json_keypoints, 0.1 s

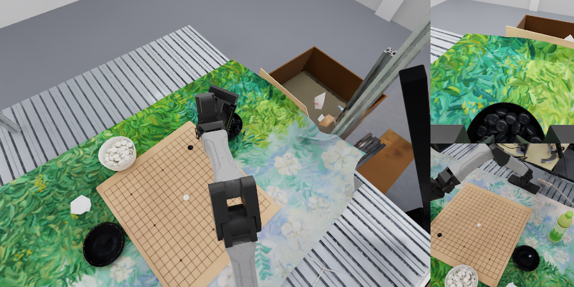R 526 -341 88, 35 -78 -52, -91 -41 0, 28. Camera 150 -2 805, 39 -30 -87, -61 -79 0
{"arm": {"points": [483.9, -247.1, 150.1, 548.1, -330.8, 88.1, 504.4, -350.7, 88.2]}}

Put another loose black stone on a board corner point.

{"arm": {"points": [489.2, -250.8, 143.5, 554.6, -334.7, 83.0, 511.5, -354.8, 83.0]}}
